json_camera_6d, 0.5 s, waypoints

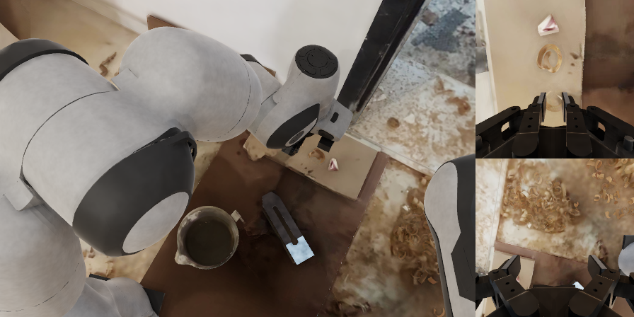R 367 98 696, 0 35 94, -24 91 -34, 85. L 138 -37 954, 4 35 93, -50 82 -29, 20. Camera 946, 0 -35 -94
{"right": {"position": [0.367, 0.098, 0.696], "rotation": [0.971, 0.226, -0.081, -0.240, 0.909, -0.342], "gripper": 0.085}, "left": {"position": [0.138, -0.037, 0.954], "rotation": [0.864, 0.457, -0.210, -0.501, 0.816, -0.287], "gripper": 0.020}}

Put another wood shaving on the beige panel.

{"right": {"position": [0.367, 0.098, 0.696], "rotation": [0.971, 0.226, -0.081, -0.240, 0.909, -0.342], "gripper": 0.085}, "left": {"position": [0.144, -0.032, 0.979], "rotation": [0.875, 0.454, -0.169, -0.485, 0.819, -0.307], "gripper": 0.000}}
